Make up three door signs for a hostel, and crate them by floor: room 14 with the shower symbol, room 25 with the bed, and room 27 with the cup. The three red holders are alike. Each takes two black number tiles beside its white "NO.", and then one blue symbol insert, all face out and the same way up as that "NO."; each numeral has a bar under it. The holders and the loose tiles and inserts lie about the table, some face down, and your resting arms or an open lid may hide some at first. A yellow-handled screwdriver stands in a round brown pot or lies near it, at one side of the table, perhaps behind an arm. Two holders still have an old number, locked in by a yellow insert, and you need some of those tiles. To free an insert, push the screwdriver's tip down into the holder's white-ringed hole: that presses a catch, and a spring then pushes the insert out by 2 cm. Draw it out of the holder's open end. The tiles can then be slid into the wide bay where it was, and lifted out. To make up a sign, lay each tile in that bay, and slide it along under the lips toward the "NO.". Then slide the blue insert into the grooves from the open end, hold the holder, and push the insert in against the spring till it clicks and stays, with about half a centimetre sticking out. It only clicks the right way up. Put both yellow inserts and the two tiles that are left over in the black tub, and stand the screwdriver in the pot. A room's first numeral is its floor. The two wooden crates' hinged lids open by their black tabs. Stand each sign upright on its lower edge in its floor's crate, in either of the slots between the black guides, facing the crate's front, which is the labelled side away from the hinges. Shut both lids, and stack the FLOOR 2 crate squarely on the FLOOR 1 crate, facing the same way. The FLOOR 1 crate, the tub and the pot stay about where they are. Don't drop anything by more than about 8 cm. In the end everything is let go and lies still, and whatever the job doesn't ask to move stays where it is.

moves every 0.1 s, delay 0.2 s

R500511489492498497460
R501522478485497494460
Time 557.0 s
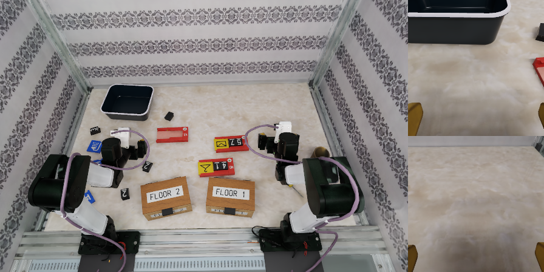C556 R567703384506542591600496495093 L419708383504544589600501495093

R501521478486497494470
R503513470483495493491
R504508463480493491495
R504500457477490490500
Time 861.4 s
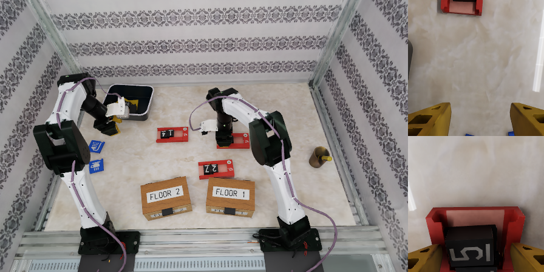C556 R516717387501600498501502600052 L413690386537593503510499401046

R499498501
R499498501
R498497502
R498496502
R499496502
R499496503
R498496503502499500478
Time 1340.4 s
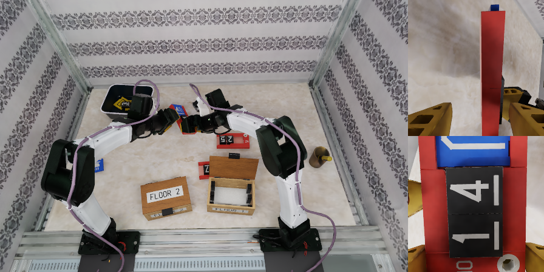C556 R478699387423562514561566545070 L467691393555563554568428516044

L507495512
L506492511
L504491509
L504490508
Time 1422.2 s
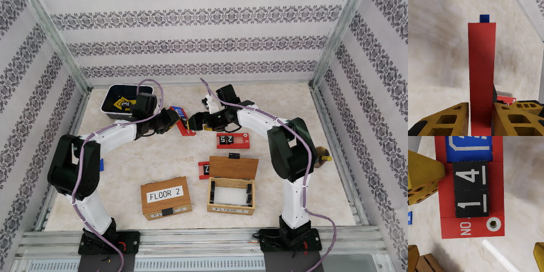C556 R487694386423563512561567542091 L469693396554564555566428519016

R494502503501500501500
R487504506502500502500
R482508506502500502500
R479509506503499502500
R480505507504499502500
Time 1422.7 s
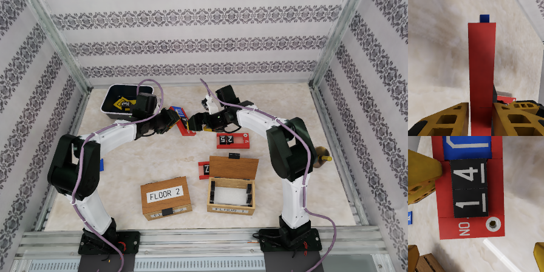C556 R486696385423563511561568541091 L469693396554564555566428519016

R483500509505500503500
R487496511506501503500
R488494512506501502500
R489495511506500502500
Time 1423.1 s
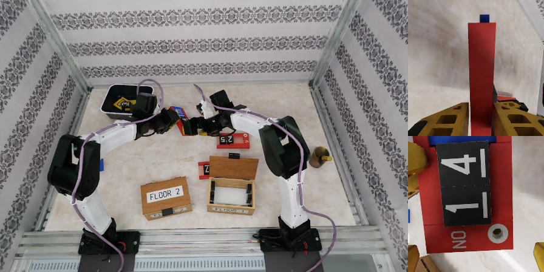C556 R482701384423563508560569541091 L469693396554564555566428519016

R488498510506500501500
R487497511506500501500
R488494511506501502500
R490491513507501502500
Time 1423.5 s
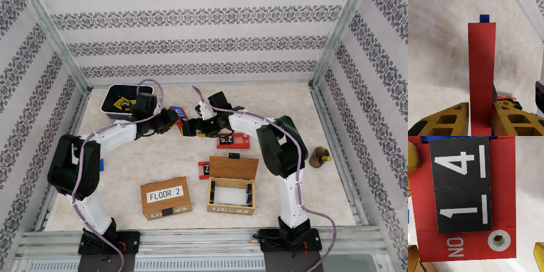C556 R480703383423563507560569540091 L469693396554564555566428519016

R492489514507501502500
R493489514507501502500
R493489513507501502500
R493488514507501502500
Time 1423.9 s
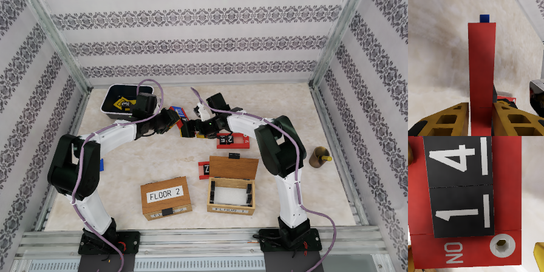C556 R480704383423563507560569540091 L469693396554564555566428519016

R493488514507501502500
R494489512506501501500
R496493508505501501500
R498497504503501500500
